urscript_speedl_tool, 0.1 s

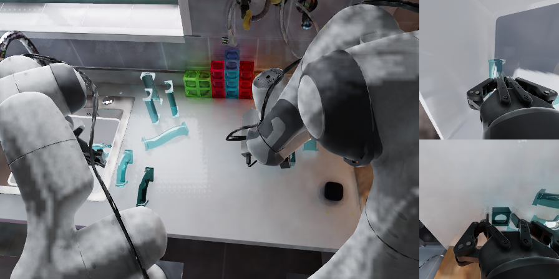R 177 896 498, 24 97 -4, 9 2 100, 64. L -455 1092 591, 50 87 -5, -86 50 9, 6. Camera 1117, -5 84 53, 100 6 0

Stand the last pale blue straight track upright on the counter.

speedl(in_tool([-0.003, 0.001, 0.003, 0.00, 0.00, 0.00]), a=5) # right
rq_move(68) # right
speedl(in_tool([0.000, 0.000, 0.000, 0.00, 0.00, 0.00]), a=5) # left
rq_move(255) # left
